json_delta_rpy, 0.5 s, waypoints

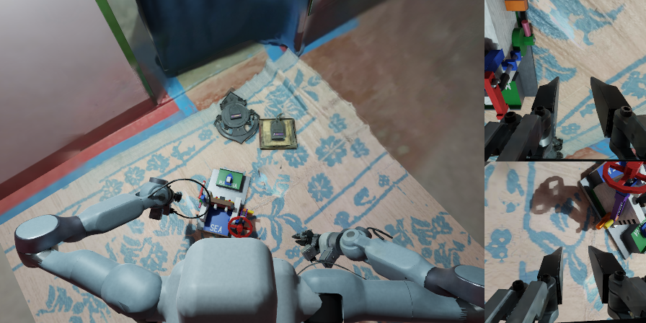R 190 -233 273, 17 52 -84, 66 57 48, 25. L 383 268 220, 24 -5 -97, 23 97 0, 29. Camera 48 -24 1555, 35 0 -94, 0 -100 0

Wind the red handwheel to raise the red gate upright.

{"right": {"position": {"x": -1.0, "y": -3.4, "z": -0.9}, "rotation": {"roll": -0.1, "pitch": 0.0, "yaw": 0.0}, "grip": 0.25}, "left": {"position": {"x": 0.1, "y": 0.1, "z": 0.1}, "grip": 0.29}}
